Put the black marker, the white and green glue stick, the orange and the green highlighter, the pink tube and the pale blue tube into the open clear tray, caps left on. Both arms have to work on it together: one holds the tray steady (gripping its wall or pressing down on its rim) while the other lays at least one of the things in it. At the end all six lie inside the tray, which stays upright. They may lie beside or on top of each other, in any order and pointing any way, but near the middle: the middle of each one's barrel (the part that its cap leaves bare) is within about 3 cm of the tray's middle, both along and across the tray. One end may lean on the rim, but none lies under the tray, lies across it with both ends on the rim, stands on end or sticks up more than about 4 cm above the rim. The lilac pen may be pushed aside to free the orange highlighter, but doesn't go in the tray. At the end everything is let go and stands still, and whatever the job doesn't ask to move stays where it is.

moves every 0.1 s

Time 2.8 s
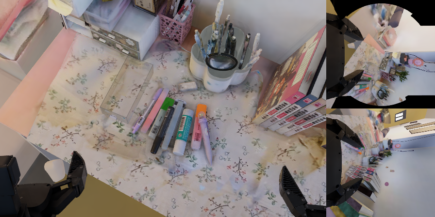C568 R565656293469524592594498533108e606605159 L449660294496558581600499506108e451649173

L507504503498501500495
L514508506496503501495
L523511512493505501485
L528514515491505501487
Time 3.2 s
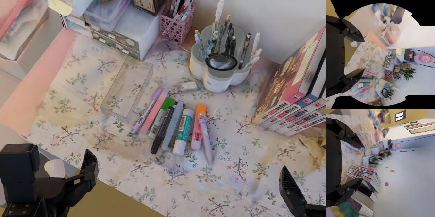C568 R565656293469524592594498533108e606605159 L456665296499565576600500502099e450652182

L525510516494505501490
L522514514492505502483
L528517514491506502487e482498541
L529517517491506502490e489498542
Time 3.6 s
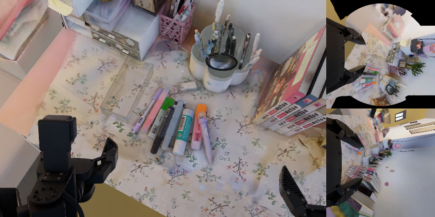C568 R565656293469524592594498533108e606605159 L466671301502573568600502495082e443652198

L519511510494504501500
L520510511494504501486
L525514512492505502487e488492533
L532516515491506501490e485488539
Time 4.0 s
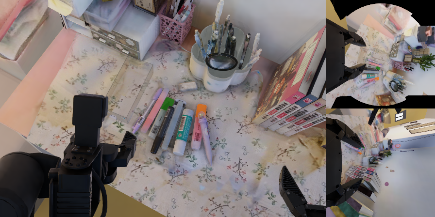C568 R565656293469524592594498533108e606605159 L476676306505580560599502489070e441651211

L516511509494504502500
L518511510494504502486
L523515512492505502487
L532516514491506501490e496484540
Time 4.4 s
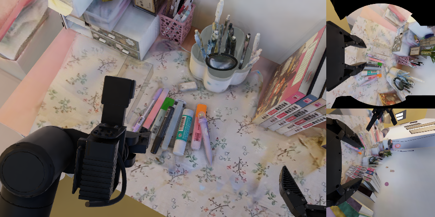C568 R565656293469524592594498533108e606605159 L485682310507586550598502482057e441647223

L519509510495504501500e487484528
L515510510495504503486
L523515512492505503487
L530516514491506502490e512482540
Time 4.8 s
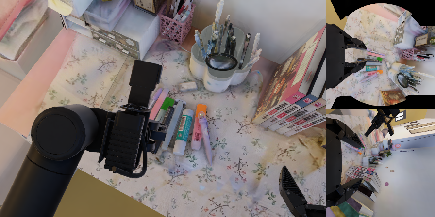C568 R565656293469524592594498533108e606605159 L494687315509591540597502475045e441642235

L518509510494504501500e499482528
L512507509496503502488
L514510509495503502488
L518509508495503501491e507483525
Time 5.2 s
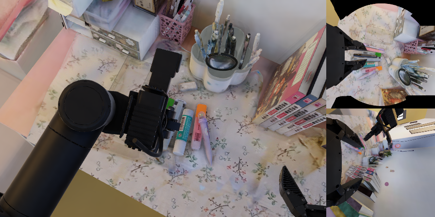C568 R565656293469524592594498533108e606605159 L501691318509594533596500471034e444637245

L513507507496503501500e501481523
L507505506497503502500
L505503504
L506503503498501501495
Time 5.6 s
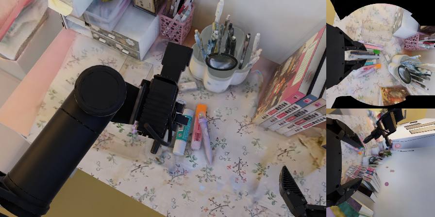C568 R565656293469524592594498533108e606605159 L505693320509595529595500468031e445631251

L505504503498501501495e497484513
L506503503498501500500e495482514
L500503505499501502500
L503503503498501501500
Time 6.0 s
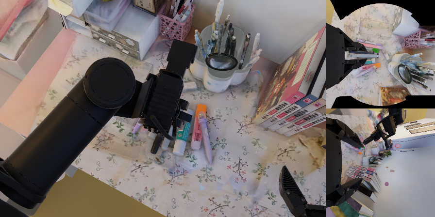C568 R565656293469524592594498533108e606605159 L507695321509596526594500467027e445627255

L506503502
L503501502
Le498493505
Le497493504
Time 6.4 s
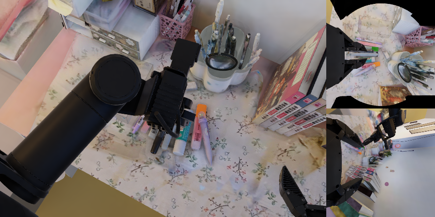C568 R565656293469524592594498533108e606605159 L508695322509596525594499467027e446625257

L498500501
hold
hold
L502501506
L505502512
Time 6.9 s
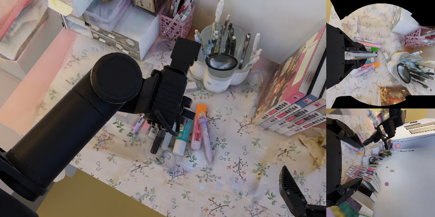C568 R565656293469524592594498533108e606605159 L509696324509596525594500467027e447624258

L508504522502501500500
L510506529
L510507529502500500500
L509507527
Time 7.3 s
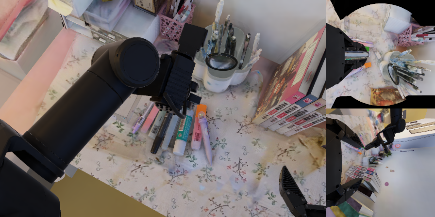C568 R565656293469524592594498533108e606605159 L513698334510596527594500466027e454620263

L504513516
L501517508e506494504
L497517498e498500500
L495513493
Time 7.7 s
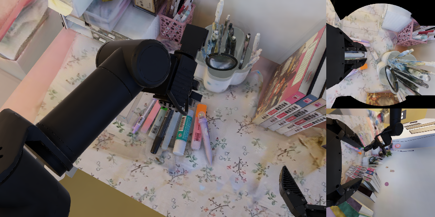C568 R565656293469524592594498533108e606605159 L513704337510595528594500466027e457618265

L494508486
L493505480498500501500
L493502479
L494501479498500500500
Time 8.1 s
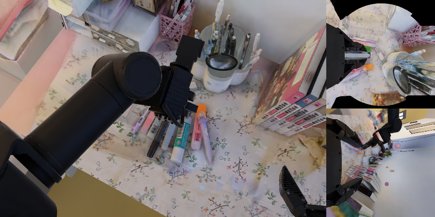C568 R565656293469524592594498533108e606605159 L510705330509596527594501467027e452621262

L494502480
L495502483498500500500e487502495
L497502490498500500482e492498499
L497501497500501501482
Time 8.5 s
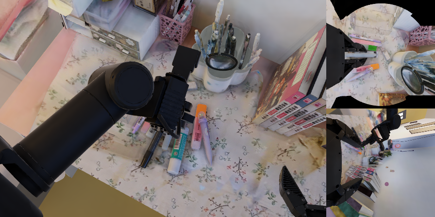C568 R565656293469524592594498533108e606605159 L509706325509597524594500466019e448623260

L499499500500500500487
L499500500500500500495
L499500501500500500495
L499500501500500500495
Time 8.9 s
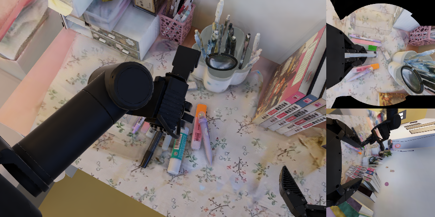C568 R565656293469524592594498533108e606605159 L509706325509597524594499466014e448622260

L499492501500500501505
L499485500
L495473506
L489467511e488481508
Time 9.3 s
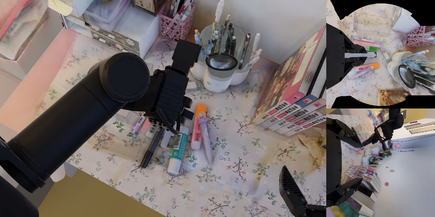C568 R565656293469524592594498533108e606605159 L508699325509597523594499466014e446620261

L480475520501501500500e489478510
L473487525
L471495523501501501500
L472497523501502501500
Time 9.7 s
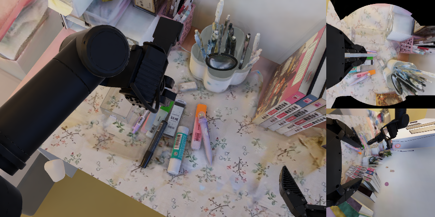C568 R565656293469524592594498533108e606605159 L499694334510596524593500463014e444612264

L472499524
L472499524500501501500
L484498513
L487498510
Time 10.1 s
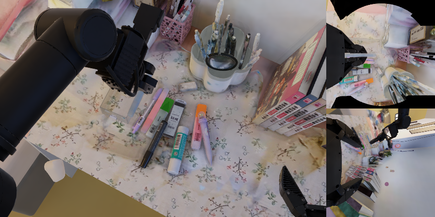C568 R565656293469524592594498533108e606605159 L490693341510596524592500462014e444607267

L487501511
L485500513500501500500
L488499510
L490499508
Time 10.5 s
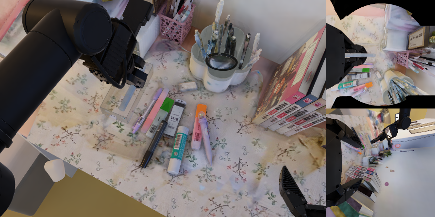C568 R565656293469524592594498533108e606605159 L485693345511597524592499461014e444604268

L494500505
L495500505e502492503
L495499505e502491503
L492499506
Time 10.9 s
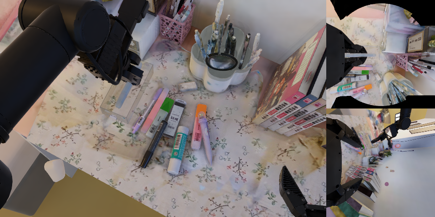C568 R565656293469524592594498533108e606605159 L483693346511596524592499461014e445602269

L494500505
L495500505
L496499504
L498499502
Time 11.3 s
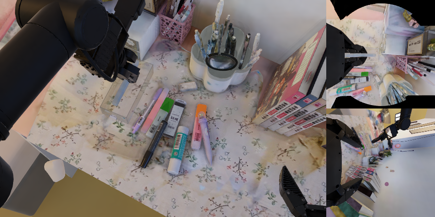C568 R565656293469524592594498533108e606605159 L481694348511597524592500461014e446601269

hold
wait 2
L500505501502501504500
L500509501504501508500
L503516497502501506500
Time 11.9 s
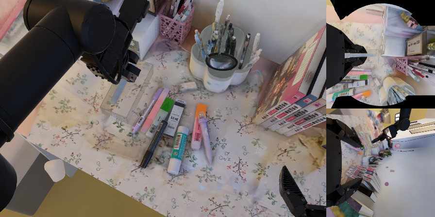C568 R565656293469524592594498533108e606605159 L480695349504596527592508460014e447602269

L504521496
L501520498
L500517497
L500510497500500501514
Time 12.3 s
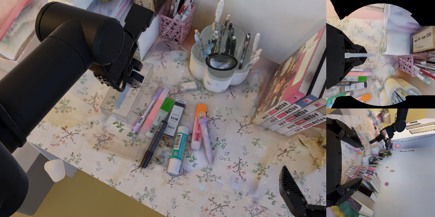C568 R565656293469524592594498533108e606605159 L481702349503596528591509460015e449605269

L500504498500500501507
L501502499
L501501499
L501494499
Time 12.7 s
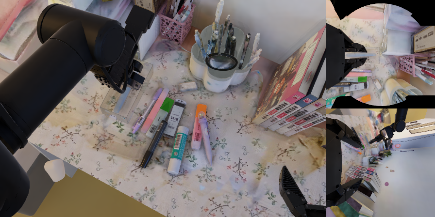C568 R565656293469524592594498533108e606605159 L481702348502596528591509460022e449605269

L501487499
L503477496
L504472493500499499500
L511483482500498498500
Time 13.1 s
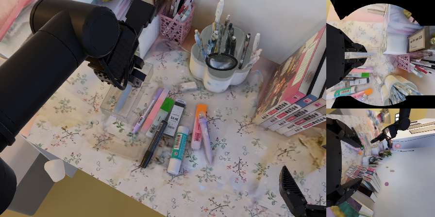C568 R565656293469524592594498533108e606605159 L482693346502596528592509462022e445604268

L516495473500497498500
L518505469498498497500
L518505471499499498507
L518504470499498498507
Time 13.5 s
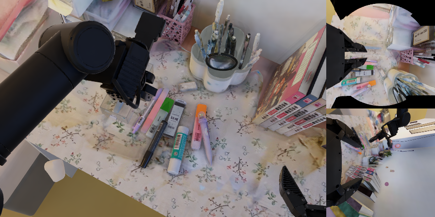C568 R565656293469524592594498533108e606605159 L489693335503596527593507465024e439610263

L518505468498498497506
L517505468499498498506
L518504467499497498505
L519505467499498498500
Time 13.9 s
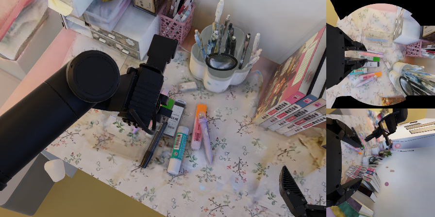C568 R565656293469524592594498533108e606605159 L496694323504596526595505469031e435617258

L517505468499498498505
L519504466499498498500e497521483
L518504468499498498500e498519484
L512503480
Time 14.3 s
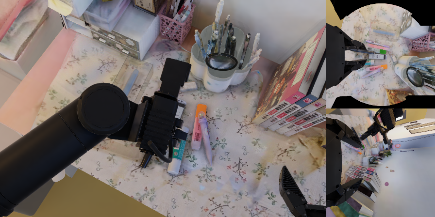C568 R565656293469524592594498533108e606605159 L503695311506596526596502472035e434624252

L507503485499499499500
L507502484
L510503481499499499500
L508503484
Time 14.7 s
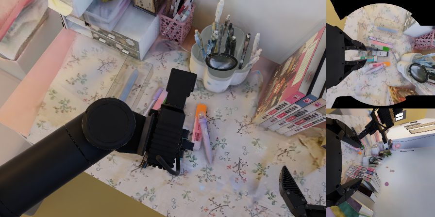C568 R565656293469524592594498533108e606605159 L506696306506596526596501473035e434626250

L506503487e495496500
L504502491499499500500e494491504
L501500495500499500505
L502500494500500500505
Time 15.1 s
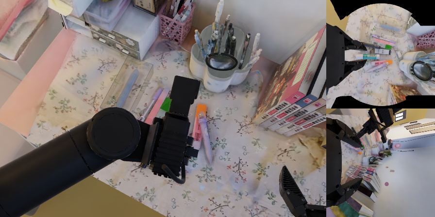C568 R565656293469524592594498533108e606605159 L508696303506597525597501475037e432624250

L503501493
L504502492
L504501492500499499500e496495502
L503501494e495492504
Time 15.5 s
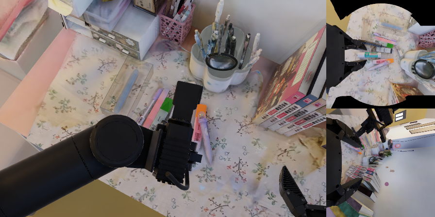C568 R565656293469524592594498533108e606605159 L509697300507597525597500476039e432624250

L499500498
hold
hold
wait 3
L501506503
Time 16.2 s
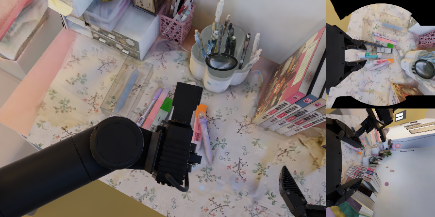C568 R565656293469524592594498533108e607605159 L509697300507596526597500476039e431623251

L502511506
Re523497509 L501517506
Re531496513 L501521504
R496501498 L500521500
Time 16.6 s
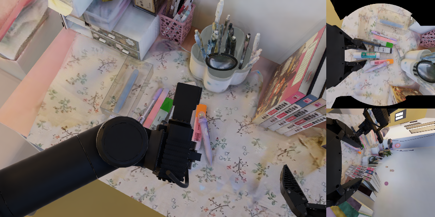C568 R565655294469524592595497532108e613604162 L510703303507596526597500476039e433624251

R498501499 L500519498
Re520497511 L500511498499500500480
Re524496513 L500505498499500500480
R497501498 L501501499500500500485
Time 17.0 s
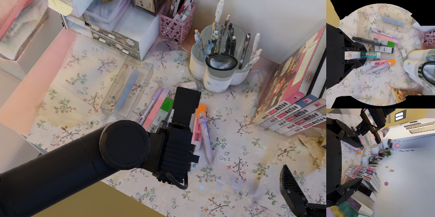C568 R565655294469524592595497533108e619604165 L510707303507596526597500476026e434625251

R499501498 L501501499500500501494e500496504
R494504505498498499500 L500501499500500501495e500496504
R488506511497496498500e515512516 L500501499500501500495
R479504520496492496486e520521525 L500496499500501500505
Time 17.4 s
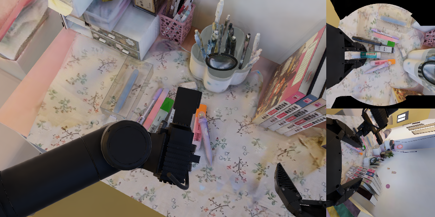C568 R562659296466529589593496536107e622607169 L510706302507596525597500476026e434624252

R474505524495490495486 L499490500
R477500524497492496488 L500488501
R477501524497492496483 L498482504
R474503525495490495488 L496477505
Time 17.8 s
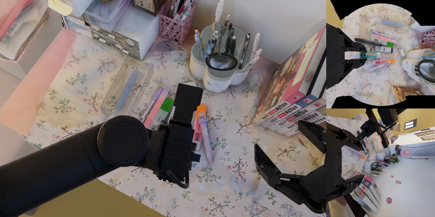C568 R553663304458540581587494548089e627619182 L509701302506597525597500475026e433622253

R472501528496490495491 L495473508
R483496520499494497500 L497483506
R482498519498494498488 L490489513499501497500
R477506521495491496488 L482491519498503494500e486481503
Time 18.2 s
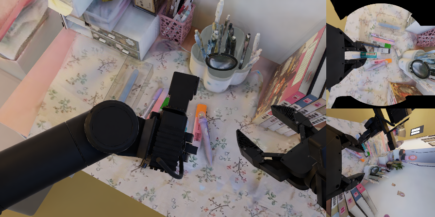C568 R544665311452548573581493558077e627630198 L507695305511597523596495473026e430618254

R473503529496490495491e498529565 L474489529499502494500
R483498521499494497500e499516545 L483493519
R484498521499494497488 L483497518499501498500
R478507521494492495488 L481500521498503495500
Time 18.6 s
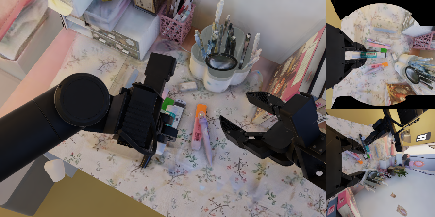C568 R536668319448556564574492567066e625638217 L501693312519596520594488469026e427612255

R474504529495491495491 L473499530499502495500
R482498521499494497500 L482499519
R482500519498494497487 L483499518499501497500
R477507520494492496488 L481500521498503495500
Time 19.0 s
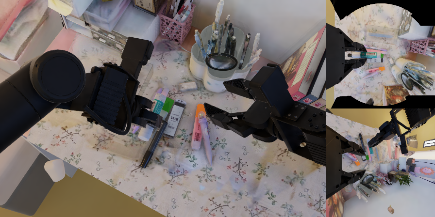C568 R528671326445563555566493575054e619642237 L493693320526595517592481466026e426608256

R474505528494491495491 L473498529498502495500
R482500520498494497500 L485498519499501497500
R482500520498494497487 L486499516500500498500e505498504
R478507520494492495488 L486500516498502496500e507497506
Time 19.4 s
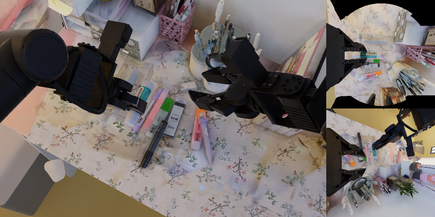C568 R520674334444570544557495582043e613640254 L486693328532594515590475464026e427605259

R475506527494491494491e483478554 L481500520498502496500
R483501519498494497500e492482535 L488499514
R486503520498494496487 L491499509500500499500
R480510520494492495488 L494501507499501498500
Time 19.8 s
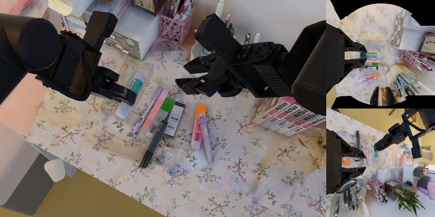C568 R512677341444576533548498588031e607633270 L481693333537592513588470462026e430603261

R475509527494491495491 L491500510499501498500
R484503518498494497500 L494500507
R486507517500498498500 L497500503
R481515519499498498500
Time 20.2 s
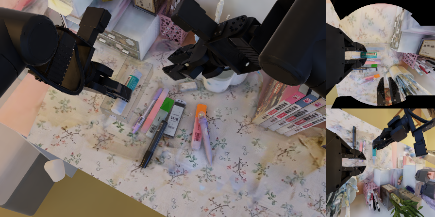C568 R504681349445580526542499591025e598627280 L479693335538592512587469462026e431601262

R476518521498497498500
R484510514
R488510512
R487513513
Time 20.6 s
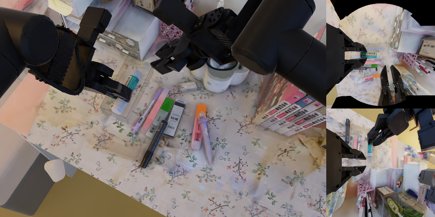C568 R498686355446581524540500592025e590625284 L479693335538592512587469462026e431601262

R487514511
R489511509
R492508508
R494505505
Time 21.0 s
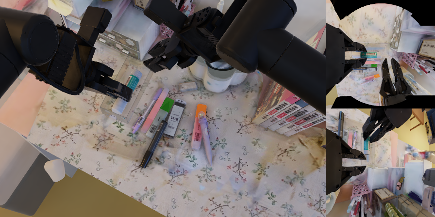C568 R494691359446581523540500592025e584624285 L479692335538592512587469462026e431601263

R495504504
R495504504
R495504504
R495504504
